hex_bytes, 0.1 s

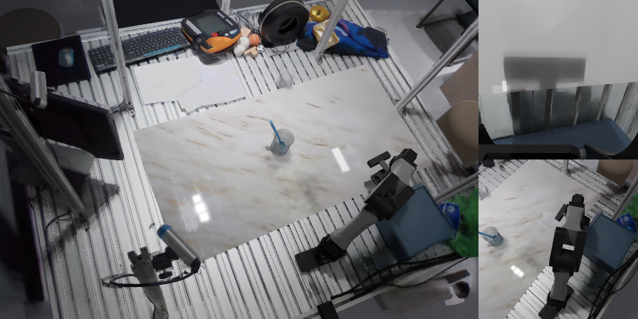R 833 1348 537, 26 96 3, 86 -25 44, 56. Camera 1399, 13 89 43, 99 -14 0

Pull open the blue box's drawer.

8838007F4800800800607
